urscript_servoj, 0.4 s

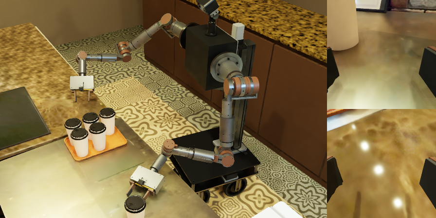R joints -42 68 88 -52 60 85 -69, 807 -233 94, 23 66 -71, 95 -32 1, 72. L joints -92 -75 101 -103 -126 -67 108, 735 584 34, 78 59 -22, 60 -80 0, 72. Torso joints 465. Base. Camera 1060 1735 1338, -31 -77 -56, -93 37 0
servoj([-0.7317, 1.1834, 1.5356, -0.9087, 1.0475, 1.4843, -1.1990]) # right
rq_move(1) # right
servoj([-1.6114, -1.3091, 1.7567, -1.7912, -2.2022, -1.1700, 1.8878]) # left
rq_move(1) # left
set_torso([0.465])
set_base([0.000, 0.000, 0.0000])

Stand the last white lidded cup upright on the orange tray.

rq_move(0) # right
servoj([-1.5853, -1.2767, 1.6698, -1.7745, -2.1782, -1.1907, 1.8355]) # left
rq_move(0) # left
set_base([0.000, 0.000, 0.0016])
